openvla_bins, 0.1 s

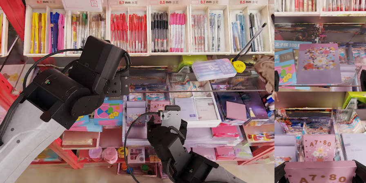R 90 92 620, 0 -51 86, 100 -1 -1, 74. L -94 -38 513, -4 -24 97, 100 -2 4, 97. Camera 712, 1 -58 -82

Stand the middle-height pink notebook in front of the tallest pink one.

127 129 131 129 127 128 174 128 128 128 128 128 128 255
